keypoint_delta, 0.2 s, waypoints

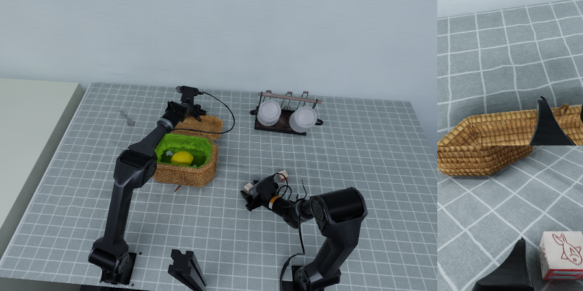R 124 889 380, -54 54 65, 78 2 63, 62. L -104 835 728, 17 72 67, 97 0 -25, 32. Camera 911, 0 84 54, 100 -1 0

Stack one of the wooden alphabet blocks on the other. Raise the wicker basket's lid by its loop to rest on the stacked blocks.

R499501502503500503496498498 L504511509496500501504500499
